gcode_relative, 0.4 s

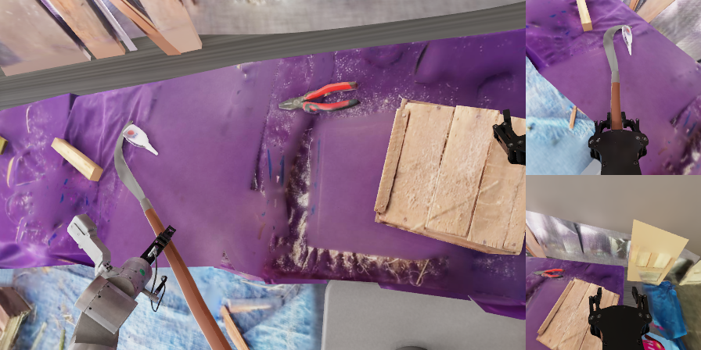R 472 -223 216, 82 11 -57, 14 -99 0, 70. L 271 468 81, 40 34 -85, 75 -65 9, 26. Camera 302 -195 849, 13 49 -86, 8 -87 -48

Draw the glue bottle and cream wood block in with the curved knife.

T2 G91 G1 X-56.8 Y-59.3 Z2.0 A-0.2 B0.3 C-1.7 S0.0
